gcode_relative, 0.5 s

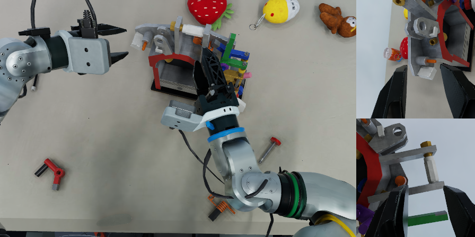R 351 -82 231, 96 27 10, -6 -18 98, 39. L 391 57 226, 50 -74 -46, -69 -2 -72, 34. Camera 80 -42 663, 36 0 -93, 0 -100 0

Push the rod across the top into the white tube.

T1 G91 G1 X-12.6 Y-7.0 Z-7.0 A12.7 B4.8 C3.9 S54.2
T2 G91 G1 X0.6 Y53.9 Z-34.0 A-2.3 B7.0 C11.5 S44.2
